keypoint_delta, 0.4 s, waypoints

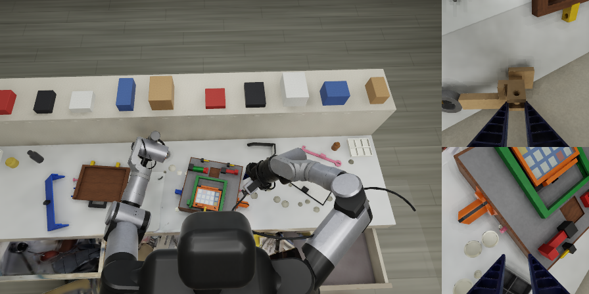R 116 1223 407, -46 89 -2, -65 -32 69, 29. L -340 1259 568, -32 88 34, -90 -40 18, 21. Camera 1341, 1 91 42, 100 -1 0

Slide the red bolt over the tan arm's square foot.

R470467536538511534521513492 L500500500519509496481492504
